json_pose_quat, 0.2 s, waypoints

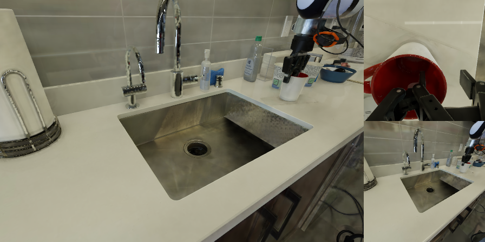R 519 -145 99, 2 0 -100, -4 100 0, 46. Camera 117 606 329, 73 -44 -52, -51 -86 2
{"arm": {"position": [0.519, -0.145, 0.099], "rotation": [0.008, -0.020, 1.000, 0.002], "gripper": 0.046}}

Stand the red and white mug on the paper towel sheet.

{"arm": {"position": [0.520, -0.146, 0.104], "rotation": [0.007, -0.020, 1.000, 0.002]}}
